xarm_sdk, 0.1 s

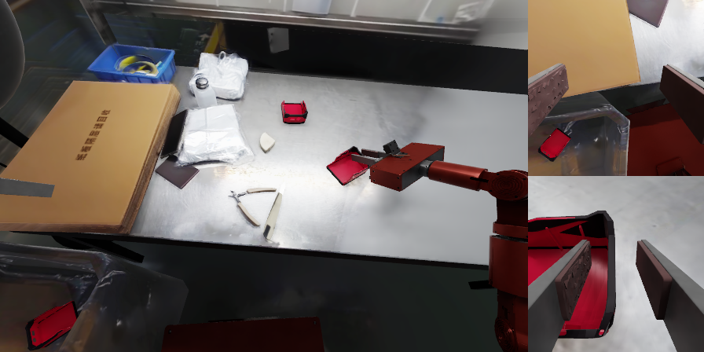R 641 -355 32, 69 39 -62, 48 -88 -1, 33. L 455 329 203, 34 -26 -91, -24 -95 18, 70. Camera 281 -31 512, 52 -6 -85, -5 -100 5
right.set_servo_cartesian([641.0, -355.3, 31.9, -179.1, -51.9, 28.1])
right.set_gripper_position(301)
left.set_servo_cartesian([455.4, 329.1, 202.7, 168.5, -22.4, -9.6])
left.set_gripper_position(636)

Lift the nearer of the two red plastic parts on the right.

right.set_servo_cartesian([642.1, -355.4, 30.0, -179.1, -51.9, 28.2])
right.set_gripper_position(288)
left.set_gripper_position(627)
